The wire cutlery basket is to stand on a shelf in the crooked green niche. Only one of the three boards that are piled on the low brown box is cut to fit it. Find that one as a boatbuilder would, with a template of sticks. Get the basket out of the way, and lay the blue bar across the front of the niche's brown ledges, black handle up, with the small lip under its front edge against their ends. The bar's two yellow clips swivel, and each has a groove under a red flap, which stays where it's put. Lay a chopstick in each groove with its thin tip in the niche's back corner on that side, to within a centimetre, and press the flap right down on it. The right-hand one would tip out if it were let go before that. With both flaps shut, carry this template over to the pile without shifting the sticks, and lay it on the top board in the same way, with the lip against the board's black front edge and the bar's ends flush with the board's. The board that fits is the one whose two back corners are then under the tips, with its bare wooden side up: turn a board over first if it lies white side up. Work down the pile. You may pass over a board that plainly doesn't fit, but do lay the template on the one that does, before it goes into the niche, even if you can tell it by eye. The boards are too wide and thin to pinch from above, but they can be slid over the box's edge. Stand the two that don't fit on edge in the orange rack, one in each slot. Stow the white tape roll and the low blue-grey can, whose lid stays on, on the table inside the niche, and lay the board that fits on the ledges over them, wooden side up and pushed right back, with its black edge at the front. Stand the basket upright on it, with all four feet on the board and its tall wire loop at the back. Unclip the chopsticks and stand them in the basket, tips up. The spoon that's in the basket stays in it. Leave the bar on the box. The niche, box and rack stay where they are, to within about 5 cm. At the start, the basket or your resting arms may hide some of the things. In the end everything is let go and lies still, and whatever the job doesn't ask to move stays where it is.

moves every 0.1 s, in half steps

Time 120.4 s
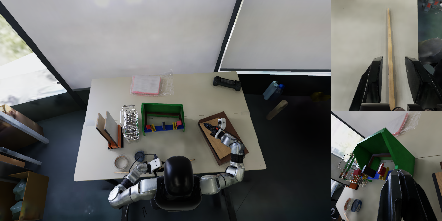C561 R552748366435526571564569534000e584745293 L498783312587545520523497403027e435749265

L512530509
L508530506
L509528507503498503500
L512530509
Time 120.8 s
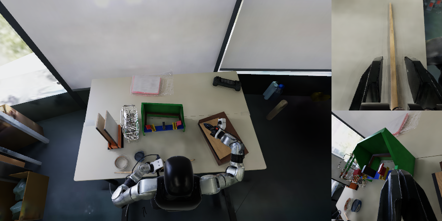C561 R552748366435526571564569534000e584745293 L501788313587545521524498403027e437753266

L506520504
L503516503
L504514505
L506514506
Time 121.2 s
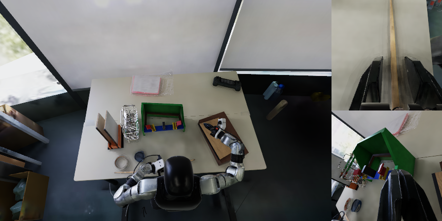C561 R552748366435526571564569534000e584745293 L503792313586546521524498403027e439755267

L505514507
L504514505
L504514505
L503512503503498501500
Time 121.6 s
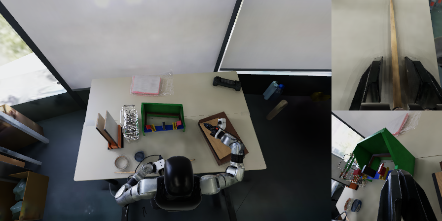C561 R552748366435526571564569534000e584745293 L504793314587545521524499403027e440757268

L497510503501496504472
L494510502499496504472
L492510503499496504486
L492510501497498503494
